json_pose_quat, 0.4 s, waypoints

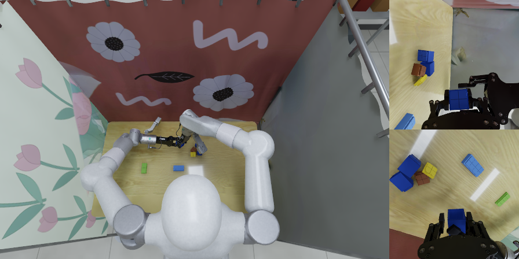R 434 75 152, -13 22 -97, -69 68 25, 41. L 448 95 136, -2 -97 -24, 11 -24 96, 31. Camera 13 -3 1288, 41 1 -91, 0 -100 -1
{"right": {"position": [0.434, 0.075, 0.152], "rotation": [0.018, 0.379, -0.916, -0.126], "gripper": 0.041}, "left": {"position": [0.448, 0.095, 0.136], "rotation": [0.616, 0.786, 0.037, -0.041], "gripper": 0.031}}

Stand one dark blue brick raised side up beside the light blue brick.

{"right": {"position": [0.476, 0.013, 0.189], "rotation": [0.002, 0.532, -0.847, -0.003], "gripper": 0.043}, "left": {"position": [0.420, 0.082, 0.119], "rotation": [0.568, 0.811, -0.138, 0.032], "gripper": 0.018}}
